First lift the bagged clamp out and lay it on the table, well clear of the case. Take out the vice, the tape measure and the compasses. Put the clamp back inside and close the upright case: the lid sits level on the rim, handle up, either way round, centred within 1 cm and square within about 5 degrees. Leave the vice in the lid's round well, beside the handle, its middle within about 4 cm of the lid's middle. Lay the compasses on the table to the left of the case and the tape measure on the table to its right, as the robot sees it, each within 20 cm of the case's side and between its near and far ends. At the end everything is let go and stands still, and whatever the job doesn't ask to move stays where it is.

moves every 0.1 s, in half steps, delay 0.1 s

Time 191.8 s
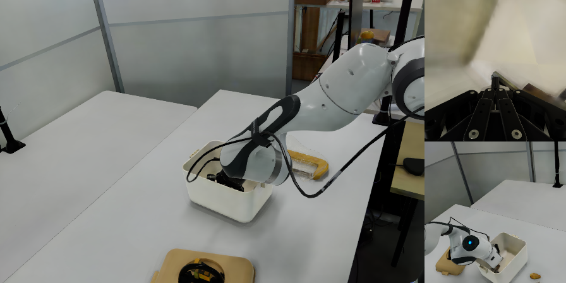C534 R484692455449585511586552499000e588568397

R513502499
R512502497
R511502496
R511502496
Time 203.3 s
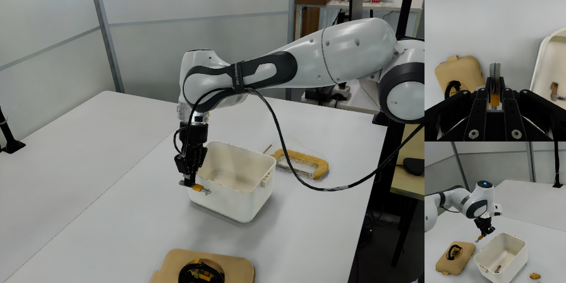C534 R469658435485594470546534582016e584571399

R449554460
R456558465
R469570474
R479576480
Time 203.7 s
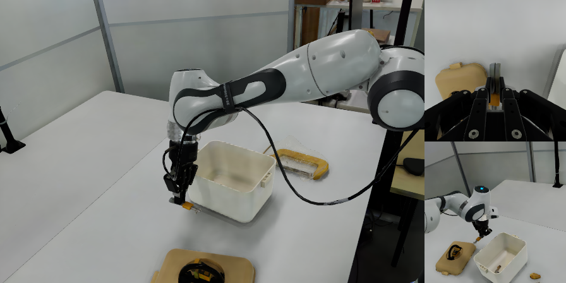C534 R462668428484594471546533582016e579575399

R486580485
R491574489
R495562491
R495548491
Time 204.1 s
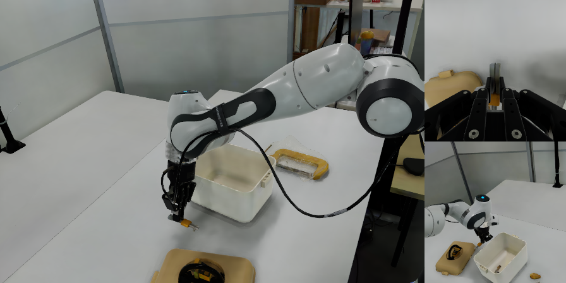C534 R460682426485595471547532582016e574578400

R496534493
R496524493
R496518493
R494512494
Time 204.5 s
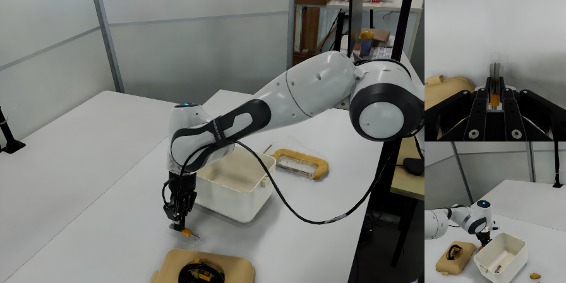C534 R460689426485595472548532582016e572580401

R494508494
R495508496
R495508496
R497508495
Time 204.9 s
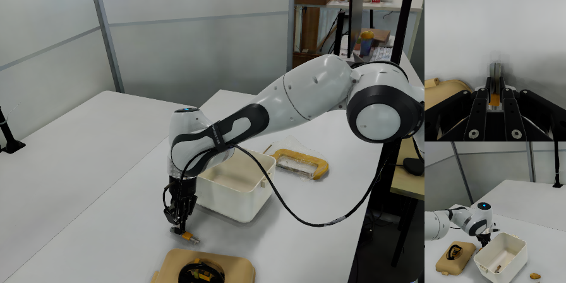C534 R460692426485595472548532582016e571582401

R497502495
R496496493
R494492494
R494490494
